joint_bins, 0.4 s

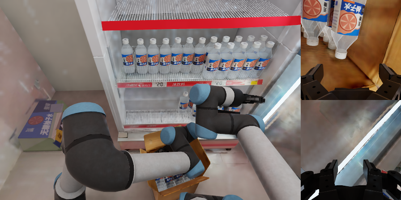R joints -190 -110 128 -147 -156 184, 352 -457 717, 10 -94 -32, 68 30 -67, 40. L joints -250 -63 103 -98 -81 84, 313 -62 326, -2 54 -84, -39 77 50, 85. Camera -59 0 1216, 67 -3 -74, -7 -100 -2

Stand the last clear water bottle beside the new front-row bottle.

128 128 128 128 128 128 121 127 136 127 127 132 135 255
